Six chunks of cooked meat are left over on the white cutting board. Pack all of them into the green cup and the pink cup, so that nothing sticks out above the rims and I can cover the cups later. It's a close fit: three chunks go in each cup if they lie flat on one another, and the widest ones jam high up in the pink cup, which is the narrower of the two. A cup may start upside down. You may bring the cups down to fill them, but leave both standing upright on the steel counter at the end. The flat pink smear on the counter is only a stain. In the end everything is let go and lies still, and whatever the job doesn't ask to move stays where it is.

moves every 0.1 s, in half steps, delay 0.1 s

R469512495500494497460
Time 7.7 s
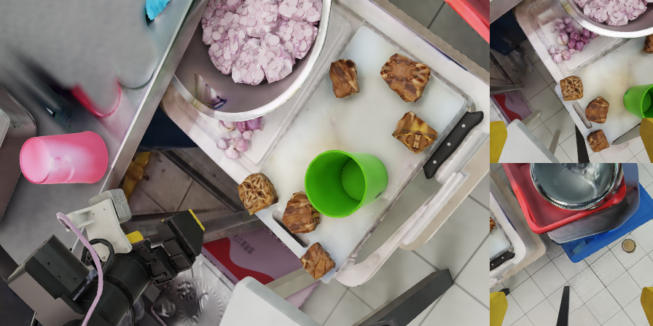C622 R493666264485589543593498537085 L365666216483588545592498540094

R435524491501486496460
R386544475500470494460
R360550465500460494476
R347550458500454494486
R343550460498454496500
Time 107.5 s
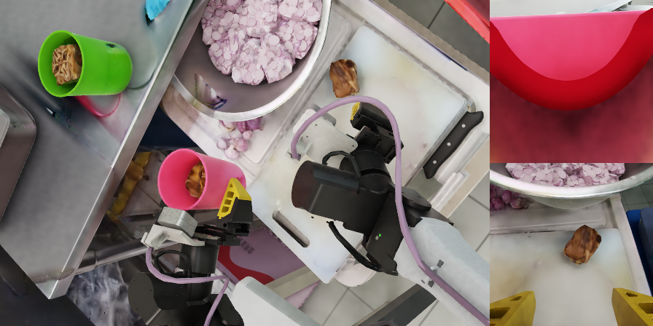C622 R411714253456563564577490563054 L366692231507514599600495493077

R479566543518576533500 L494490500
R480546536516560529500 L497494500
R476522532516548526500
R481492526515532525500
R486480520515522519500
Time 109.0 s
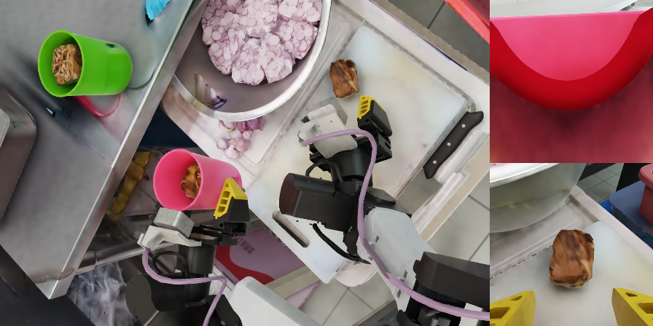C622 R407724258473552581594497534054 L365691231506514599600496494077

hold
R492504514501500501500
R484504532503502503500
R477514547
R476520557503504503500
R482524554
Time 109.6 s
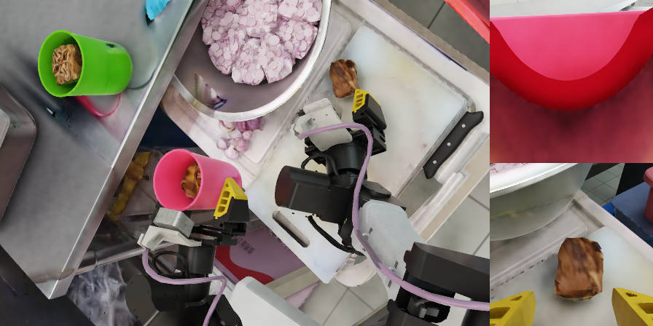C622 R404726263474550583595498531054 L365691231506514599600496494077

R484528546500500500500
R490522531
R491518524499496499500
R492510514497494500500
R492506506497494500500
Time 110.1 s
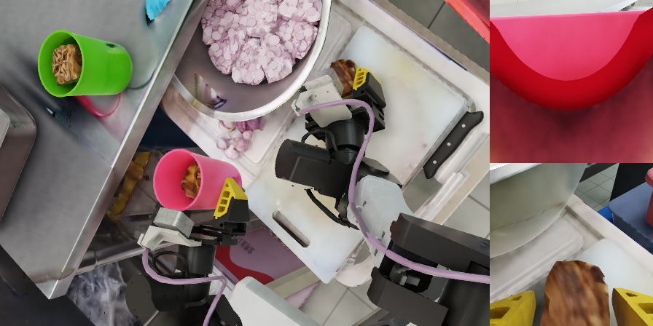C622 R403730270477549584596497528054 L365691231506514599600496494077

R493504502496494499500
R493506502496494499500
R496506502496494499500
R497510500497494497500
R500510500497496497500
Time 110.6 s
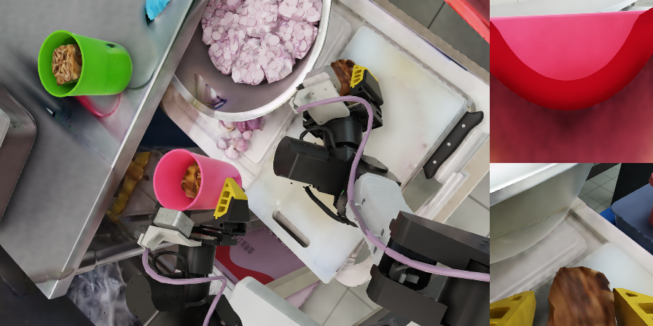C622 R402730270475549583595498530054 L365691231506514599600496494077

R500508500
R501506499
hold
hold
hold
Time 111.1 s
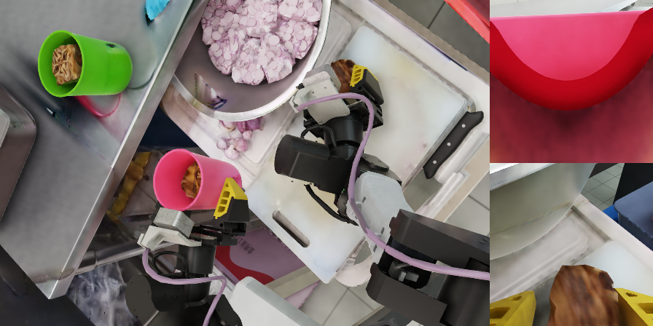C622 R402730270474550583595497531054 L365691231506514599600496494077

R503502500500500500460
R503502500500500500460
R503502500500500500463
R503502500500500500464
R503502500500500500464
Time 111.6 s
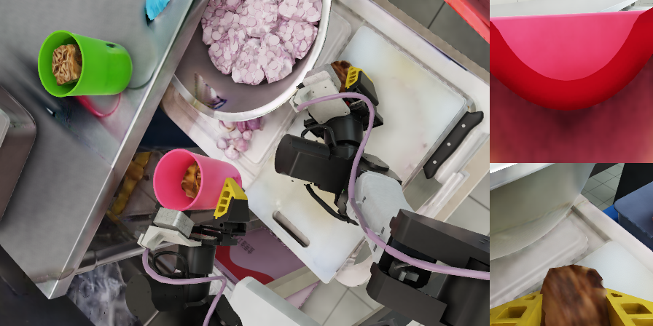C622 R402730271474550583595497531036 L365691231506514599600496494077

hold
R511482483498500496490
R519462468497500492490
R518424449498490493490
R514388436500480497490
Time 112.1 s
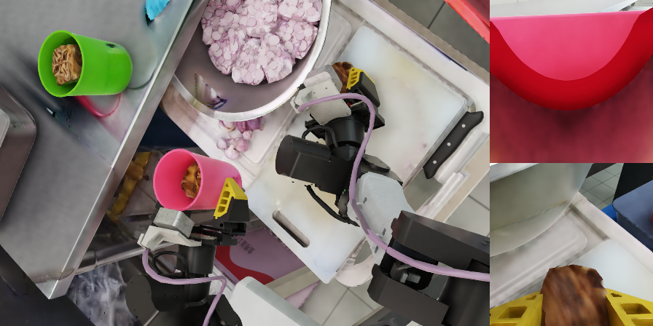C622 R404729268475553581595494532036 L365691231506514599600496494077

R490372420499444501490
R472376410497410503490
R476394409496394499490
R476402409497388500490
R486404413497392500490
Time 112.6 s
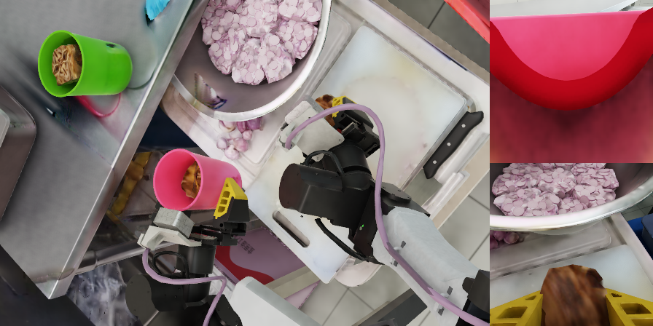C622 R403710254443555561571497570036 L365691231506514599600496494077

R499410405494392497490
R505414401494390497490
R508412398493390499490
R507396399492390503490
R511382398493390507490
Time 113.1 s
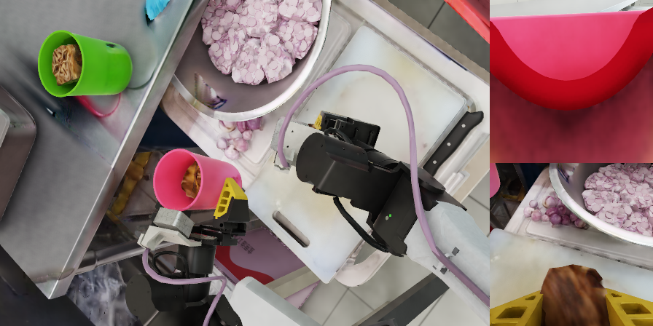C622 R404698244422560516520501598036 L365690231506514599600496494077

R509370409495398511490 L523504502503514503490
R506370421496406513490 L547508506504528507490
R497398439495426511490 L584522516510544512490
R496426452495444509490 L611536525515554517490
R506460459492464503490 L635538520520554508490
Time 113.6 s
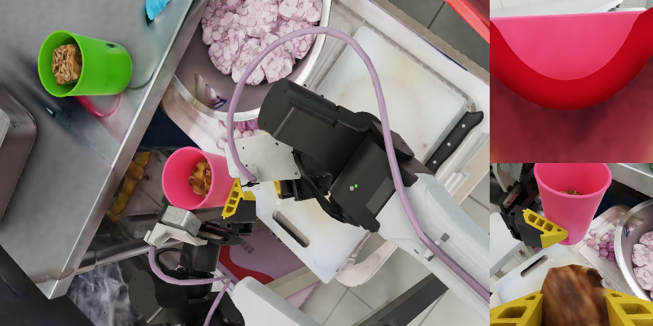C622 R401675237419553476471498596036 L377694234526511596597499474077

R512474464493476502490 L639524513526548502490
R513480471493484502490 L633516504524540498490
R508478477494490503490 L626514503520534494490
R504476481496492504490 L599518500513524493490
R500478486496492507490 L574522498507516493490
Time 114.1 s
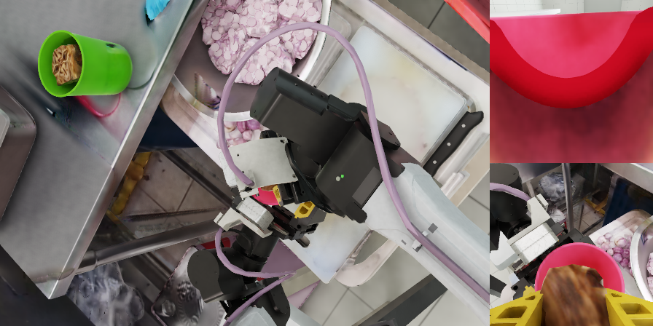C622 R402675235421554471466500594036 L403702236552504585585497448077

R498500490499494507490 L534510499504504496490
R497524492500494508490 L508500500
R498542493499496507490 L496494499506494500490
R501546490499496504490 L496500499
R501524490500496506490 L497504497
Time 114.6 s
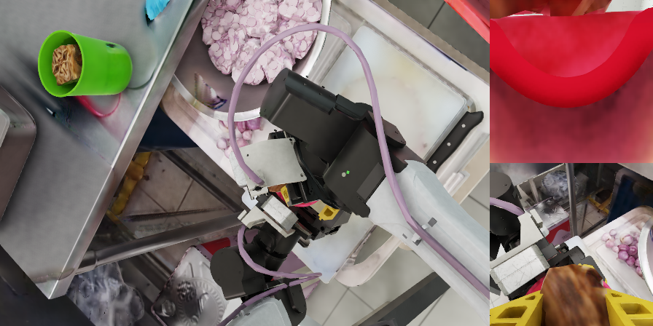C622 R402684234422554469464503593036 L408702236555500583583499445077

R500510492500496506490 L498510496
R501498493500498506490 L498510496
R503494491500498506490 L499506499
R503492491500498506490
R503490491499498504490
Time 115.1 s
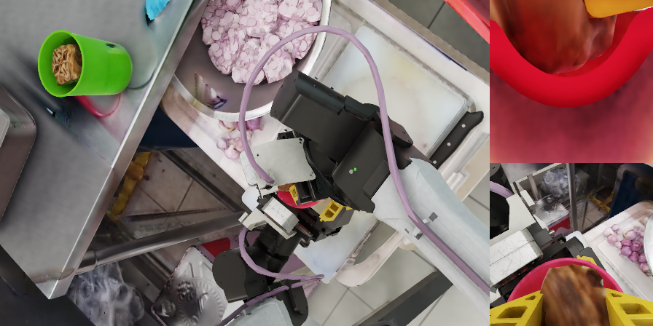C622 R402686234421554469464501593036 L408704235554501584584497446077

R504488490
R504488490
R504488490
R504488490
R504488493
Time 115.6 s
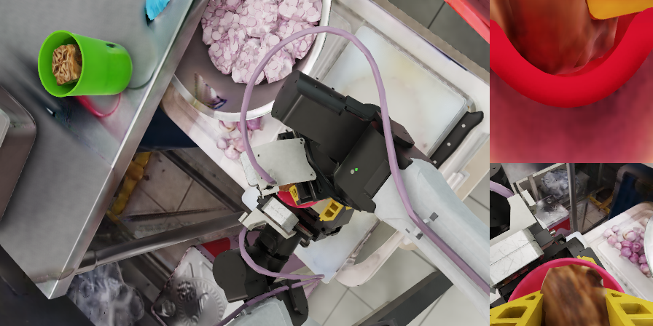C622 R402686234421553469464501593036 L407703235554501584584498446077

R503490494
R500494497
hold
hold
hold
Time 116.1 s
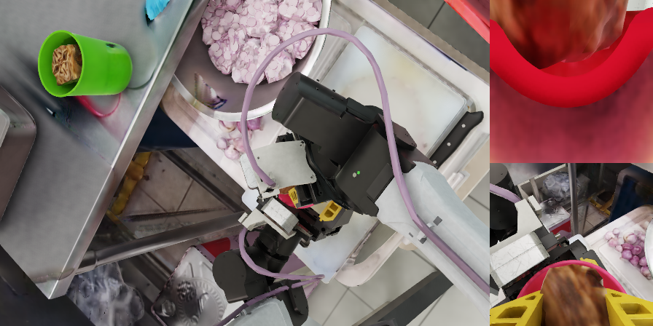C622 R403684233421552468464501593036 L407703235554500584584498446077

R500500500500500500514
R500500500500500500512
R500500500500500500511
hold
hold
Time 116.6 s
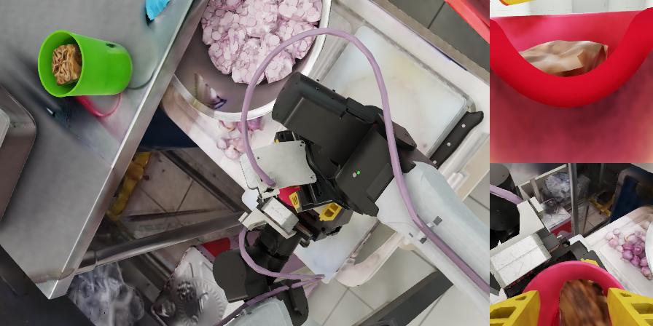C622 R403684233421552468463501593047 L407704235554501584584497446077

hold
R510486495496500493500
R521470489491500486500
R558452494493500487500 L484502499491492497490
R589440502496500493500 L470504497484486493490
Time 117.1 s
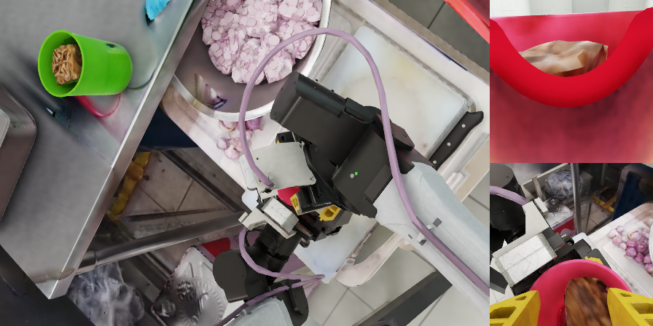C622 R404681232422554467464505593047 L407704235554502584584496446077

R632474523506518476500 L426480491483464492490
R653504539516536460500 L386456486484444493490
R647528534517542450500 L352424485491428497490
R640548530512546443500 L338408488497422500490
R610554524506538450500 L326412498497420500490
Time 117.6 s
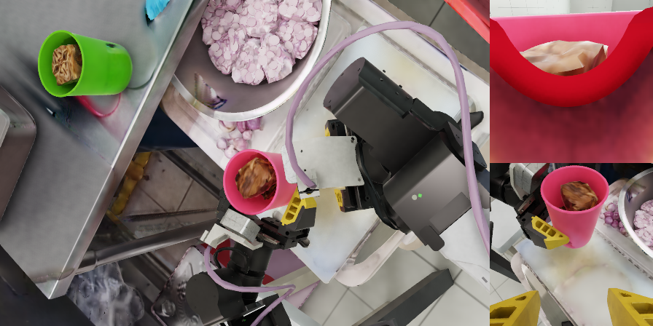C622 R431674239427567489486500599047 L383689233517501599599498483077

R586550520503530459500 L319420503497418497490
R556540514501520470500 L315434507496418496490
R533532509499512477500 L315434507497418497490
R520524505498508484500 L316430508500420500490
R514522505498506487500 L319422508503422503490
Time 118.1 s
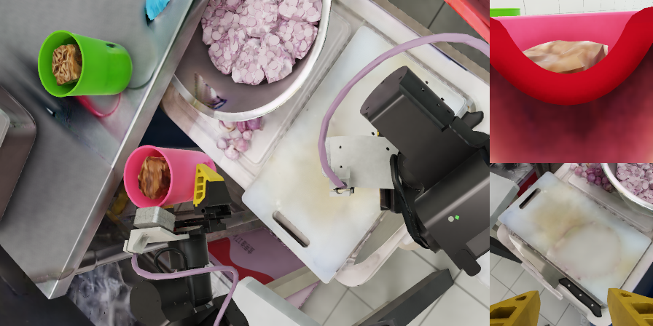C622 R439677240434575497495500600047 L353679235472505596596496528077

R513520504498504490500 L328424505506430505490
R513518504498504490500 L332426504507436507490
R510516504498504490500 L340440498507442507490
R507512504498502493500 L344446496509448508490
R503508503 L353454493510454510490
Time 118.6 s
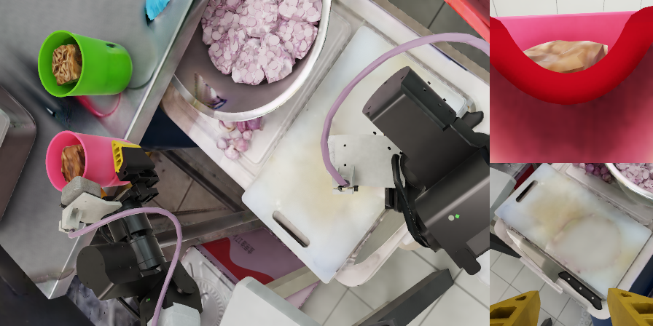C622 R440679241437578498496500600047 L321673239438507578578498562077

R500504503 L358456493510460510490
R499504501 L378458492512468514490
R497502503 L397454493513474515490
L429458496515482517490
L449462499516486518490
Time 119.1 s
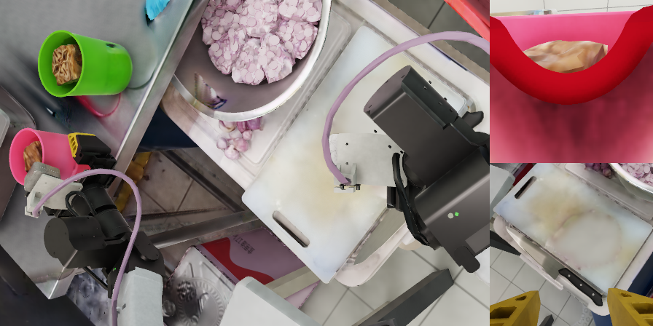C622 R441680241438578497497501600047 L298678238424510564564499577077

L470472499515492517490
R499496499 L480482498513494515490
R499496499 L487490496510496512490
R499496499 L490498496509496508490
R499496499 L493498493506498505490
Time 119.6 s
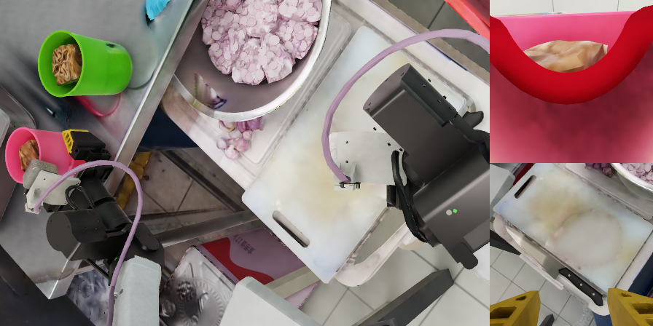C622 R441680241438578497497501600047 L295679239422505562562499578077

R499496499 L493496493504498504490
R499496499 L494496495
R499496499 L494496495
R499496499 L494498495
R499496499 L494498495
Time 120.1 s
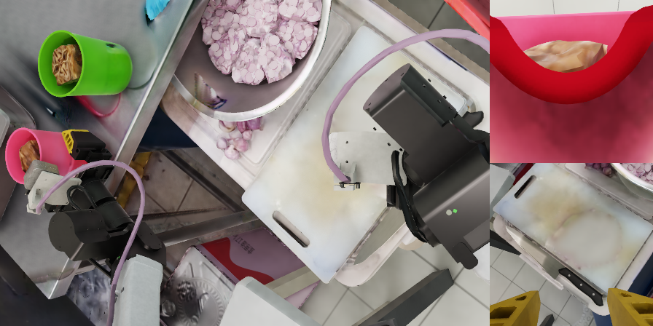C622 R441680241438578497497501600047 L295679239422503562562499578077

L496496496
R499496501 L497496497
hold
hold
R499496499
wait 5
L500498500501500501518
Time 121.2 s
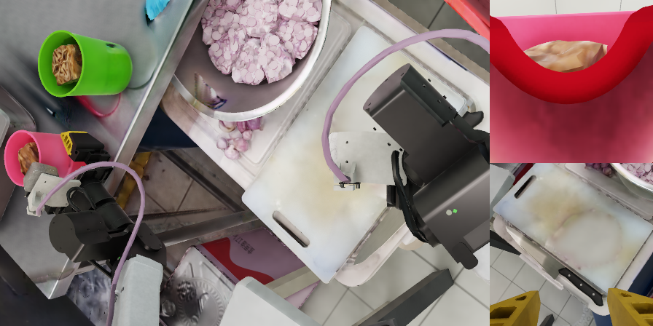C622 R440680241438578497497501600047 L294679238421503562562498579077

L500498500500500500518
L500496500501500501516
L501508501
L500514500496500496500
L500514500496500496500
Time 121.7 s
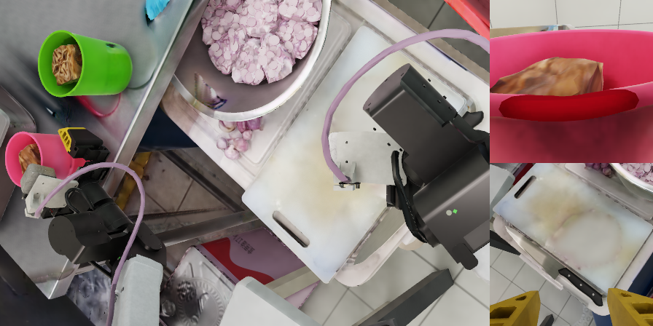C622 R441680241438578497497501600047 L294677238421499562562498579093

L510512493496500493500
L519510485496500493500
L537502472494500492500
L551488460494500492500
L568462448496500493500
